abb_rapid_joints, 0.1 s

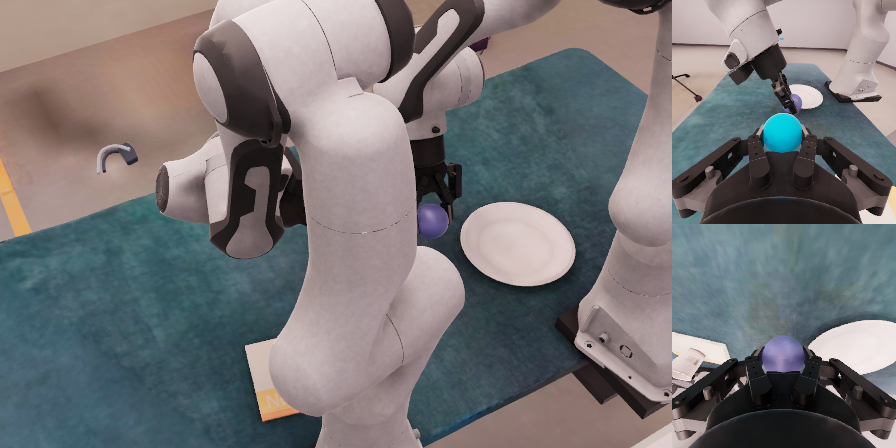R joints 15 10 5 -145 20 128 -40, 305 -78 78, -49 13 -86, -4 -99 -12, 59. L joints 11 7 -10 -151 -70 115 108, 351 69 138, -11 -86 -49, -99 10 4, 50. Camera -459 564 1118, 59 -35 -73, -51 -86 0
T_ROB_R: MoveAbsJ [15.3,10.2,5.0,-144.6,20.3,127.6,-40.4], vmax, fine, tool0;
T_ROB_R: g_MoveTo 58.8;
T_ROB_L: MoveAbsJ [10.6,7.2,-9.7,-151.4,-70.4,115.3,108.0], vmax, fine, tool0;
T_ROB_L: g_MoveTo 50.2;

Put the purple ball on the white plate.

T_ROB_R: MoveAbsJ [14.5,7.7,4.1,-148.5,19.8,128.6,-42.3], vmax, fine, tool0;
T_ROB_R: g_MoveTo 18.8;
T_ROB_L: MoveAbsJ [9.8,7.5,-11.2,-152.4,-76.9,113.3,111.3], vmax, fine, tool0;
T_ROB_L: g_MoveTo 10.2;
